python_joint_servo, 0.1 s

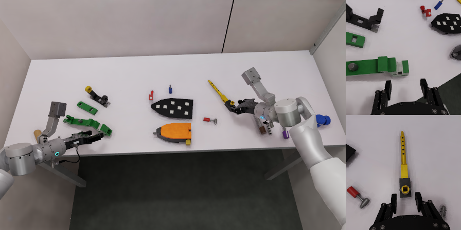R joints 50 41 -52 -66 47 41 20, 621 -252 57, 57 34 -75, 51 -86 0, 34. L joints -33 72 52 -92 -89 29 -10, 490 291 72, 57 -49 -67, -31 -87 38, 54. Camera 147 -7 867, 47 1 -88, 0 -100 -1
right.servo_j([0.878, 0.712, -0.910, -1.145, 0.821, 0.714, 0.347])
right.gripper.move(0.034)
left.servo_j([-0.580, 1.265, 0.913, -1.614, -1.555, 0.501, -0.166])
left.gripper.move(0.054)

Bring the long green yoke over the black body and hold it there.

right.servo_j([0.874, 0.714, -0.910, -1.150, 0.822, 0.716, 0.344])
left.servo_j([-0.559, 1.246, 0.890, -1.594, -1.560, 0.486, -0.141])
